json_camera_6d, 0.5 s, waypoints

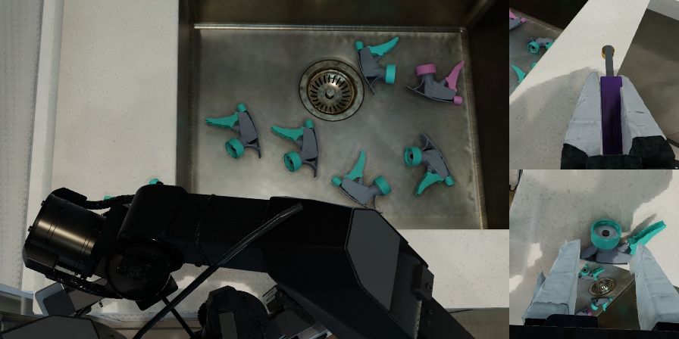R -138 85 800, -18 1 98, -50 -86 -8, 45. L 104 158 779, 83 -26 49, 44 85 -29, 16. Camera 1063, 5 -25 -97
{"right": {"position": [-0.138, 0.085, 0.800], "rotation": [-0.848, 0.504, -0.163, -0.498, -0.863, -0.080], "gripper": 0.045}, "left": {"position": [0.104, 0.158, 0.779], "rotation": [0.345, -0.454, -0.822, 0.436, 0.853, -0.288], "gripper": 0.016}}

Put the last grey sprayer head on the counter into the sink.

{"right": {"position": [-0.141, 0.085, 0.816], "rotation": [-0.857, 0.491, -0.157, -0.484, -0.871, -0.079], "gripper": 0.046}, "left": {"position": [0.104, 0.158, 0.779], "rotation": [0.345, -0.454, -0.822, 0.436, 0.853, -0.288], "gripper": 0.000}}
